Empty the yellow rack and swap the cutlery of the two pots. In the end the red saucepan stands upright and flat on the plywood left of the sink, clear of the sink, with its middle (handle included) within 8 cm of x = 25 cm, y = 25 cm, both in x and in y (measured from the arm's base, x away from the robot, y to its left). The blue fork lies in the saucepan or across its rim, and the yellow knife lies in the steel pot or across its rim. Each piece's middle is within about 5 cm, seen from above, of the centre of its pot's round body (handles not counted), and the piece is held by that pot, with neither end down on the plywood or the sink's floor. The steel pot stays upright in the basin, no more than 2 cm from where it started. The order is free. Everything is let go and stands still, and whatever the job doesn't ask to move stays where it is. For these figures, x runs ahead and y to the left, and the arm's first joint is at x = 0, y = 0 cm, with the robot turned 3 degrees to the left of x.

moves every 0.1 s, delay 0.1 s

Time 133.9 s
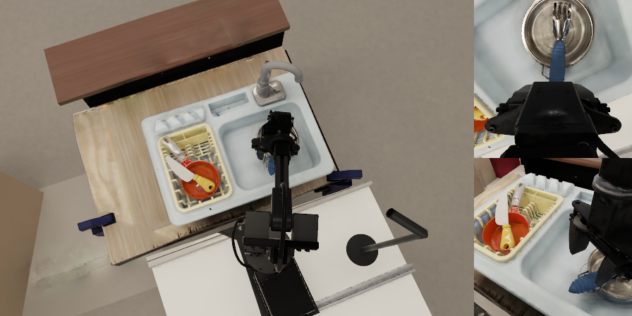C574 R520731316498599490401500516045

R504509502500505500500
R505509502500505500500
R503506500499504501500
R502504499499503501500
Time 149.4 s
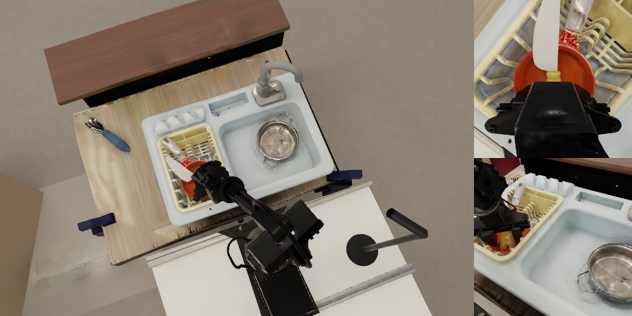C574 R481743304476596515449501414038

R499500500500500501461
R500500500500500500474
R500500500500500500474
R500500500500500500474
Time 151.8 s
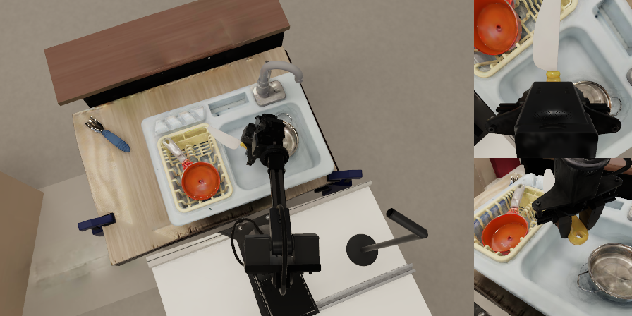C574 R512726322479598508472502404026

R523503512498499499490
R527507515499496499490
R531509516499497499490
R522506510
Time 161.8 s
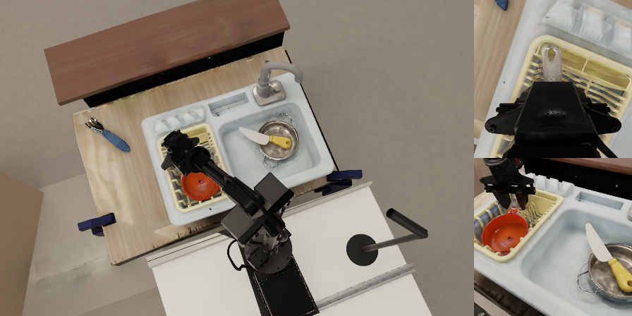C574 R468737318487598515425500434030

hold
R500500500499500500470
R500500500500500500470
R500500500500500500481
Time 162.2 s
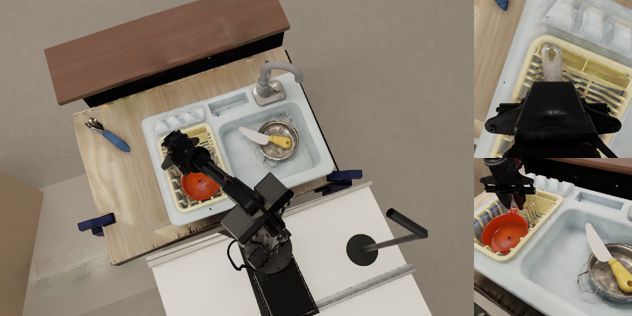C574 R468737318487598515425500434019

R500500500500500500481
R500501499500500500481
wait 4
R500482501
R499465502
R488454499499496499490
R477451499499493499490
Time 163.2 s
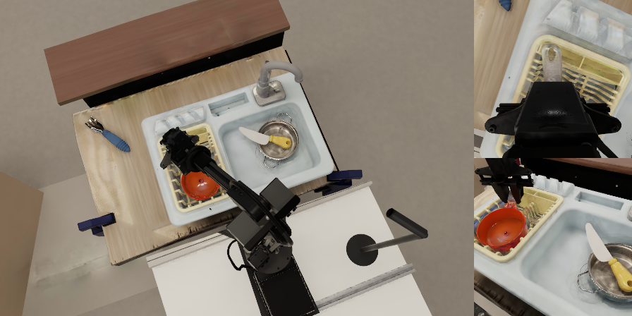C574 R468731317488598513425500434019

R466468498500490499490
R463487496499489498490
R463498493498489496490
R476500496499493497490
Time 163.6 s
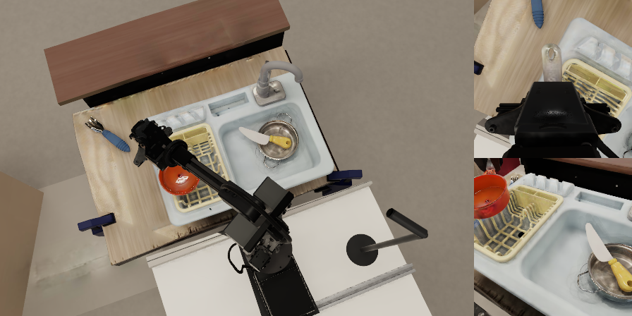C574 R453720315488599509436500423019

R476499496499493497490
R470499496498491497490
R463500494498488497490
R475500495499491497490
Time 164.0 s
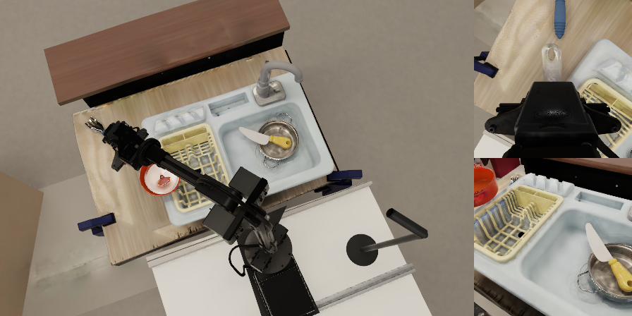C574 R442720313491599506445500416019

R475500496499492497490
R470500495498490497490
R464501494498488497490
R476501495498492497490
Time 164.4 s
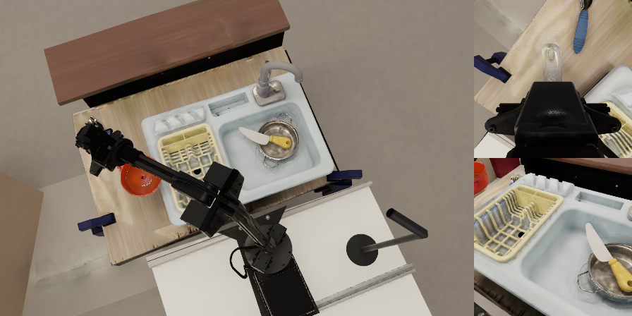C574 R430721311494600503456500410019

R479509496499493497490
R475516496498492497490
R471521494498491497490
R483514496499494498490
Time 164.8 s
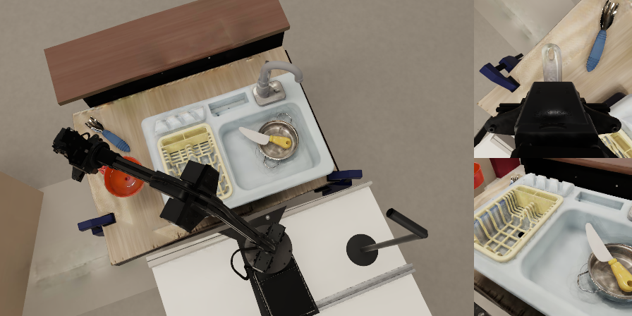C574 R422725309497600501464500407019

R493518499
R497527501
R498533502
R500526501
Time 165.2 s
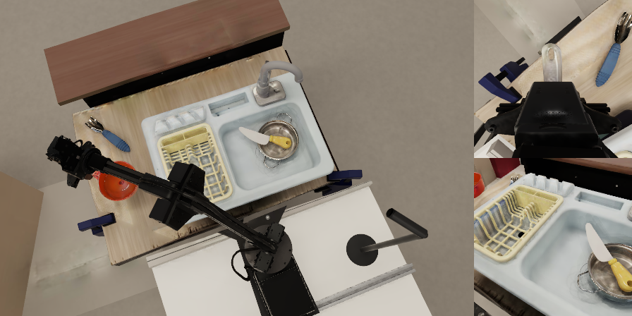C574 R418734309497600501467500405019

R500520501
R500518502
R500516501
R501516500
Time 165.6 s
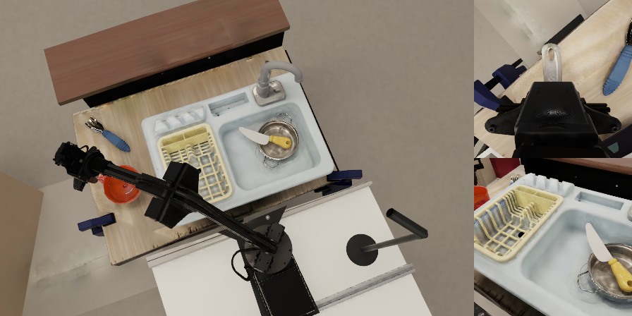C574 R418744309498600501467500405019

R501512500
R500509501
R500507501
R500507500
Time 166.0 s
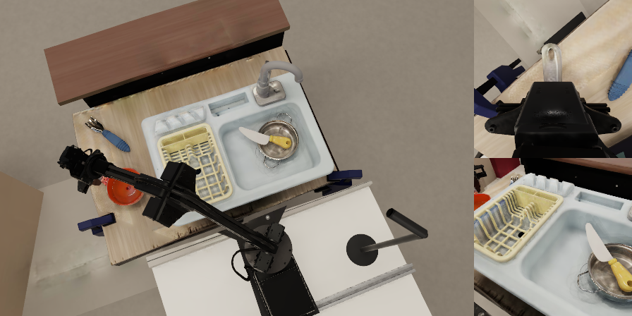C574 R418748309498600501467500405019

R500507501
R500508501
R500505500
R500502500
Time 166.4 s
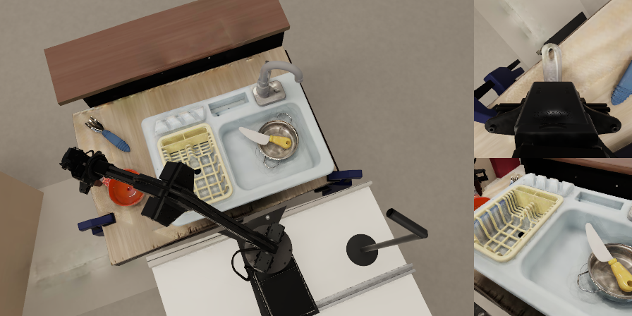C574 R418751309499600501467500405019

hold
hold
hold
R500500501499499500523
R500500501499499500523
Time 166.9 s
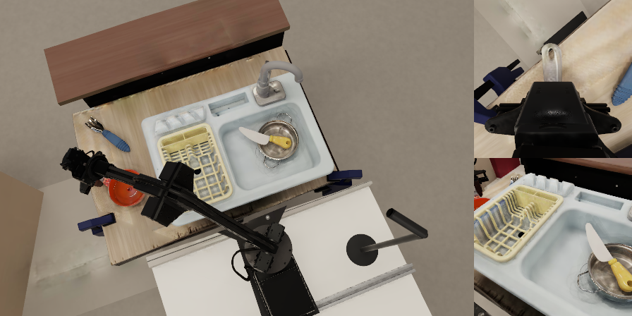C574 R418751309498600501468500405020

R499499500500500500519
hold
hold
hold
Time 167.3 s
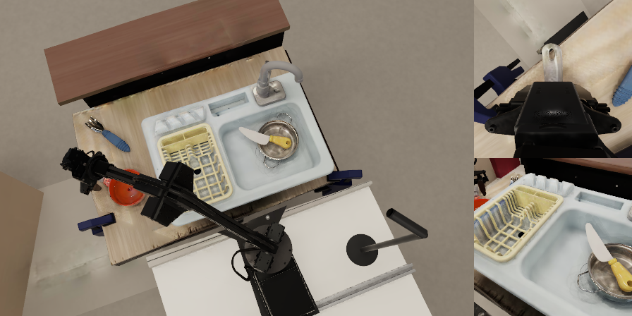C574 R418751308499600500468500405040

hold
R501485503
R501470506
R504473519500504500500
R505480532501507502500
R509490536500509501500
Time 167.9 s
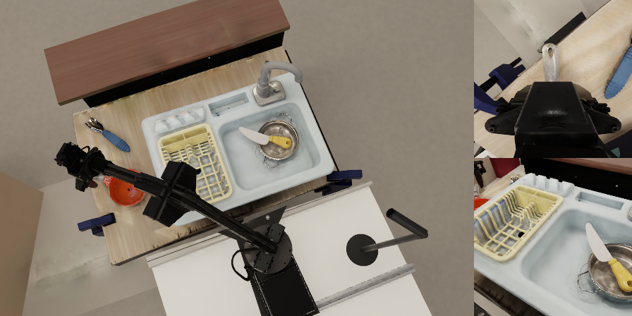C574 R418744311499600500467500406040

R510495537500512500500
R508499533500513499500
R507501528500511499500
R506501517500507500500
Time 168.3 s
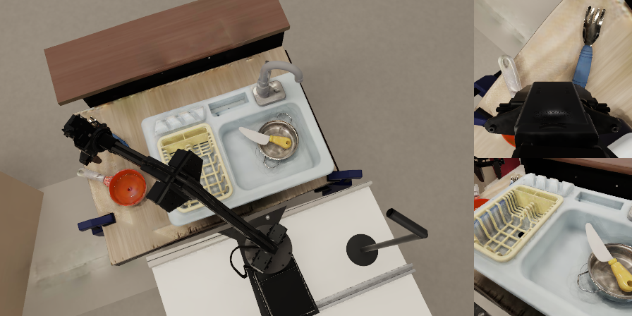C574 R421742325498600501452500412040

R505506512500505500500
R503509509500504500500
R502511509500504500500
R502509510500504500500
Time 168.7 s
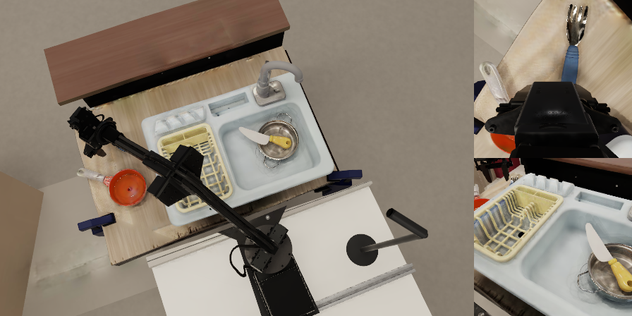C574 R422745328500600500449500414040

R501506510500504501500
R501506508500503501500
R501506507501503501500
R501505507501503501500
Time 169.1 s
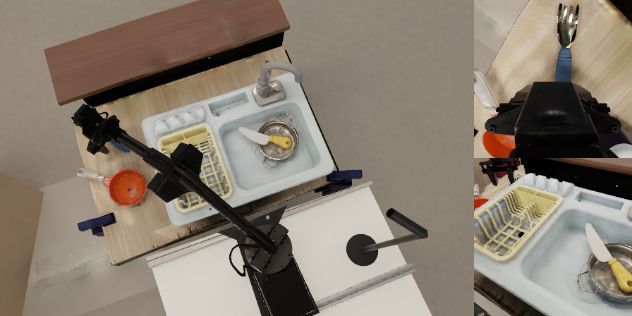C574 R423747330500600499446500416040

R501506507
R501504506
R500501505
R499499504
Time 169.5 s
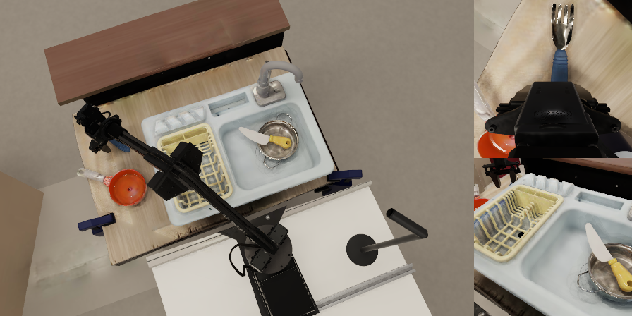C574 R423749332500600499445500417040

R500499503
R500500502
R500499502
R500500502
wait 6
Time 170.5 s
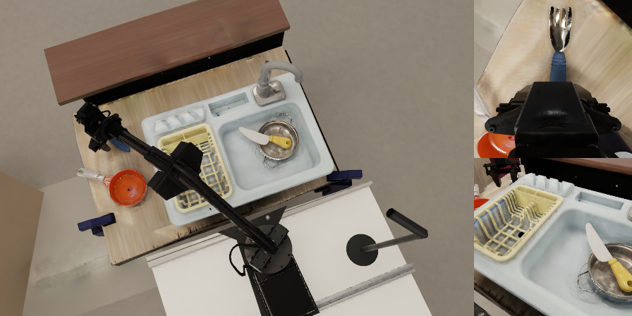C574 R423749332499600500444500417040

R501505500
R501509500
R501511499
R501508499
R501508498
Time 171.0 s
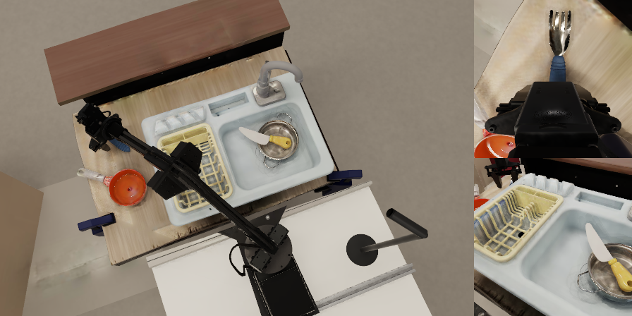C574 R423751333498600501444500417040

R501508499499501499500
R501509499
R501510498
R501507498
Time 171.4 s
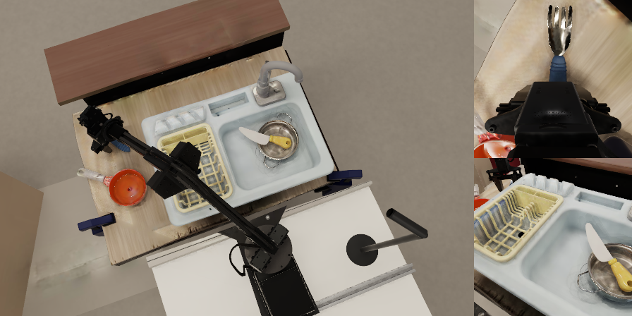C574 R423754333499600500443500418040

R501504498
R501502499
hold
hold
R500501498
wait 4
R500500499500500500460
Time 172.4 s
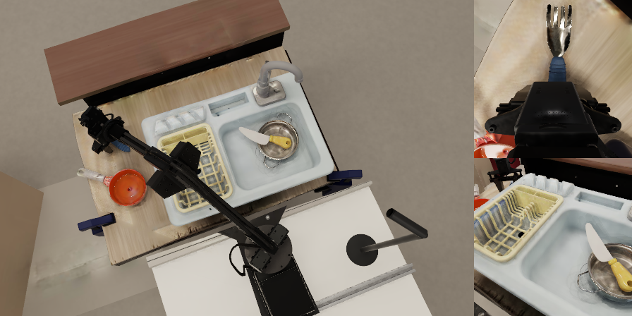C574 R423755333499600500443500418040

R500500499500500500460
R499499499500500500472
R500500500500500500478
R500500499500500500478
